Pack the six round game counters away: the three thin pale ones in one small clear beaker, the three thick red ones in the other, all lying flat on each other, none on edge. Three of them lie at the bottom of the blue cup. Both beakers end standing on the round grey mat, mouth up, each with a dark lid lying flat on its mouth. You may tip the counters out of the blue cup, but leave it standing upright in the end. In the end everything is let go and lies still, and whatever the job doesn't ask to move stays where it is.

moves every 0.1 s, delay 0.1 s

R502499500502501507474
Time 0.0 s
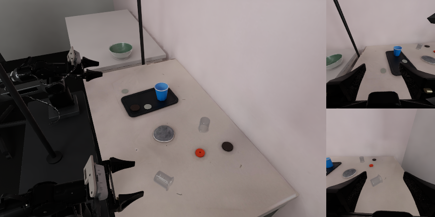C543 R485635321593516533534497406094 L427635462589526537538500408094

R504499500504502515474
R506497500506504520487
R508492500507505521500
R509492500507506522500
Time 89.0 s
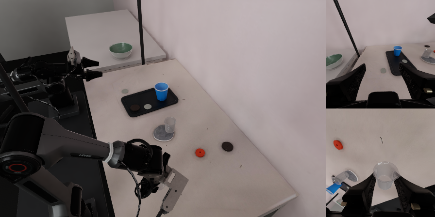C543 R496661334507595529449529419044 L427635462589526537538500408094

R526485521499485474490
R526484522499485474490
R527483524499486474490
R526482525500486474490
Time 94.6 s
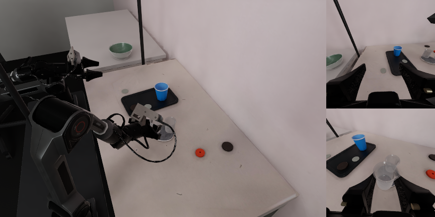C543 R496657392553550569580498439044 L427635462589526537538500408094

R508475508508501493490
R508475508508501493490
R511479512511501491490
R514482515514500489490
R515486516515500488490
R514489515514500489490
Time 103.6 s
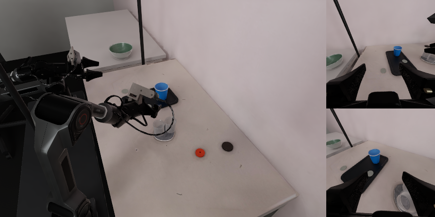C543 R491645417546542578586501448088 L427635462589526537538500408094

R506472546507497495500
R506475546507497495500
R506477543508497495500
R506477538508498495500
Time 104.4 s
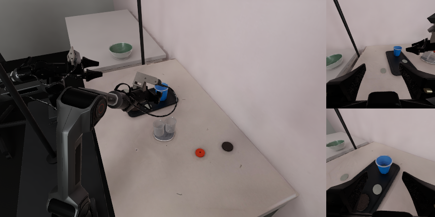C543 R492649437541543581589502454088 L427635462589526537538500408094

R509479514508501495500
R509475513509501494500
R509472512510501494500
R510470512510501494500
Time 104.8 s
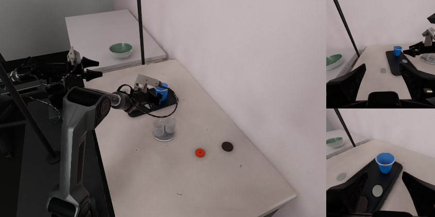C543 R492654440540544580589502455088 L427635462589526537538500408094

R510469512510501494500
R511468512510501494500
R510467510510501494500
R510465508510502494500
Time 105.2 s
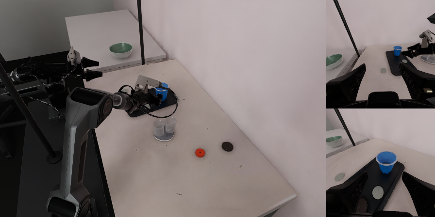C543 R492656441540544580589502455088 L427635462589526537538500408094

R510463506510502494500
R510462506511502494500
R510462506511502494500
R510462506511502494500
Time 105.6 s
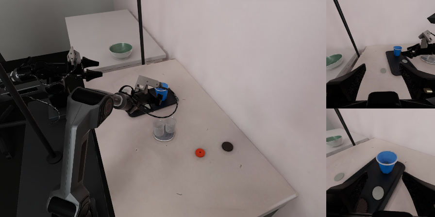C543 R492656442540544580589502455088 L427635462589526537538500408094

R510462506510502494500
R510462506510502494500
R510462506510502493500
R510462506510502494500
R509462505510502494500
R509462505510502494500
R509463505510502494500
R509463505510502494500
R509463505510502494500
R509463505510502494500
R509463505510502494500
R508466505509501495500
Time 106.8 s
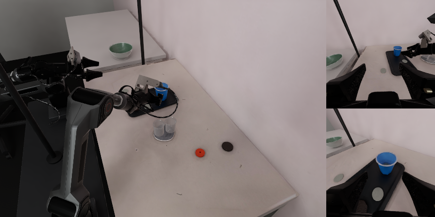C543 R493655442541542581589501455088 L427635462589526537538500408094

R506472504507501496500
R504482502504500497500
R503489501503500498500
R502491500
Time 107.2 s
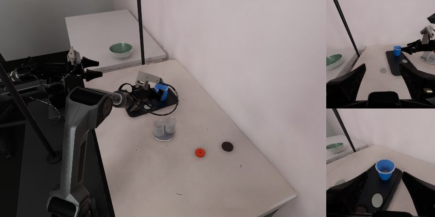C543 R494650443542537583589501454088 L427635462589526537538500408094

R503491500
R502492500
R502493500
R502493500
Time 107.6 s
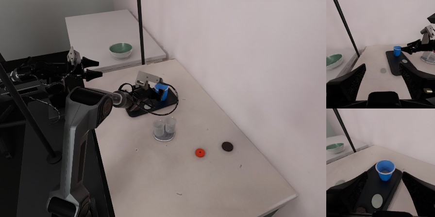C543 R494649443543536583589501454088 L427635462589526537538500408094

R505506505
R508519511
R511527515
R512529516
R510517511
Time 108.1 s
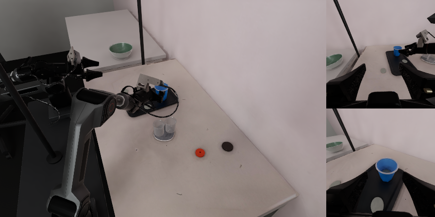C543 R495658448542536583589501455088 L427635462589526537538500408094

R511508511
R511503513
R509500510
R508501510
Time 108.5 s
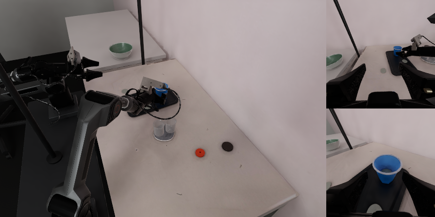C543 R498661451542535583589501454088 L427635462589526537538500408094

R508501510
R509500510
R507499506
R506499505
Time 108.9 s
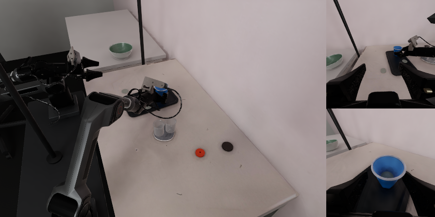C543 R499663454542535584589501454088 L427635462589526537538500408094

R506499505
R507499506
R508498506
R507498506
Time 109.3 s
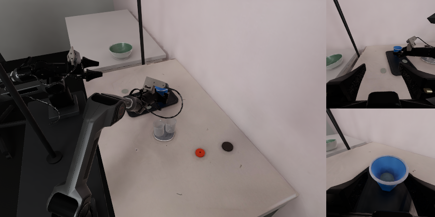C543 R500664456542535584589501454088 L427635462589526537538500408094

R506496503
R505495501
R505494500
R504494500
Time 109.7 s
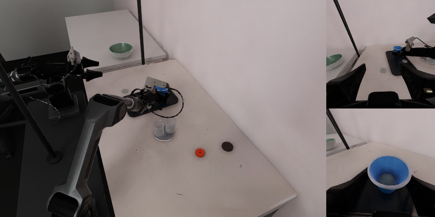C543 R501665457542535583589501455088 L427635462589526537538500408094

R504494499
R504494499
R504494499
R504494499
R504494499
R504494499
R503494500
R502495500
R501495500
R501495500
R501495500
R502495500
R502495500
R501495500
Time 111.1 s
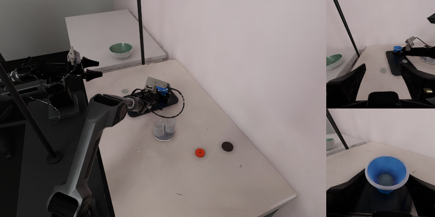C543 R502665457543536583589501454088 L427635462589526537538500408094

R500495501
R500495501
R500495501
R500495501
R500495501
R500495501
R500495501
R500495501501500500460
R500495501501500500460
R500495501501500500467
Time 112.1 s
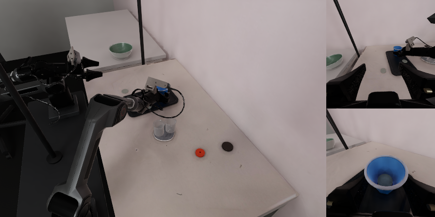C543 R502665457543536583589501454066 L427635462589526537538500408094

R500495501501500500483
R500495501501500500483
R500495501501500500483
R500496501
R500496501
R500497500
R500497500
R500497500
R500498500
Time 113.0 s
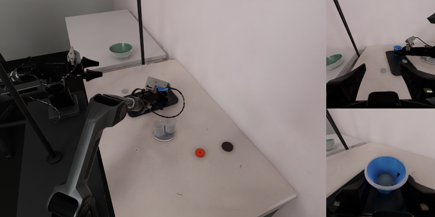C543 R502664457543535583589501454059 L427635462589526537538500408094

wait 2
R500476498501500499490
R499454495502500499490
R499440488505501498490
R499438482507501496490
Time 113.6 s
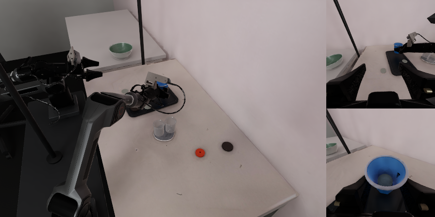C543 R503651456544531584589502454059 L427635462589526537538500408094

R499456478503499495490
R501471477498498494490
R503489477490495492490
R506502476484494491490
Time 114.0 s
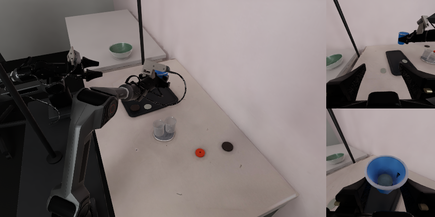C543 R503635450543526586589498455059 L427635462589526537538500408094

R506511475479493490490
R505515474478492489490
R503516472477491490490
R503516471478491490490
